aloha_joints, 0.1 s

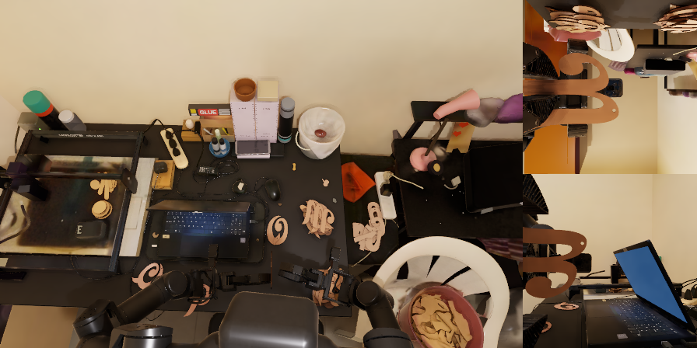R joints 11 -26 11 -90 -78 56 40, 273 -28 187, 28 96 0, 0 0 -100, 104. L joints -11 47 -56 -89 99 34 -41, 236 2 185, 11 -99 0, 0 0 100, 17. Camera 70 9 1344, 43 2 -90, 3 -100 -1
[-0.187, 0.819, -0.983, -1.561, 1.736, 0.585, -0.720, 0.16, 0.200, -0.456, 0.193, -1.575, -1.364, 0.986, 0.691, 0.99]

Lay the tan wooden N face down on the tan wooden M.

[-0.187, 0.819, -0.983, -1.561, 1.736, 0.585, -0.720, 0.03, 0.196, -0.452, 0.199, -1.574, -1.367, 0.985, 0.683, 0.99]
